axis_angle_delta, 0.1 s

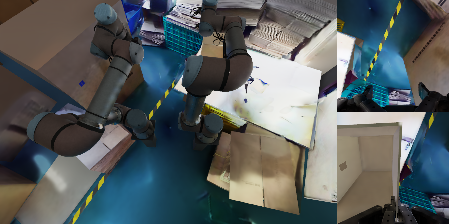R 628 -171 335, 41 -8 -91, 15 99 -2, 3. L 379 282 416, 46 -1 -89, 0 100 -2, 87. Camera -314 -13 1019, 42 6 -90, 8 -100 -4

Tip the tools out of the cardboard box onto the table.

right position: 0.1 0.0 -0.5; rotation: -0.76 0.65 -0.04 0.2; gripper: 0.0
